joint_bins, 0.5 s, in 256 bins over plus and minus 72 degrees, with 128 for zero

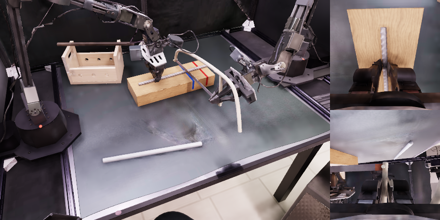R joints 34 10 47 55 -45 -23, -131 -40 99, 8 93 -37, -99 12 9, 1. L joints 13 13 18 -1 50 10, 92 67 63, 0 -14 -99, 100 2 0, 9. Camera -619 305 596, 68 -26 -68, -36 -93 -1

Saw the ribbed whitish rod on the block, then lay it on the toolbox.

109 123 140 98 133 140 0 128 128 128 128 128 128 0
